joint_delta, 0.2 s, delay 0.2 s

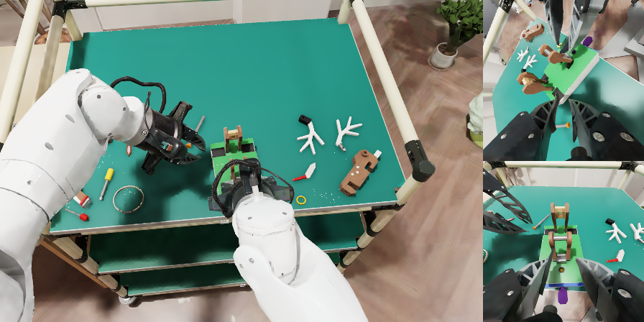R joints -73 -85 57 -100 50 53 -55, 529 -33 85, 73 5 -68, 7 -100 0, 46. L joints 17 -72 -12 -35 0 -37 -58, 598 57 92, 13 -56 -82, -65 58 -50, 19. Camera 179 6 746, 51 -5 -86, -9 -100 1

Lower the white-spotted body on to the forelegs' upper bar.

R447483525429537446341501 L500500500500500500500501
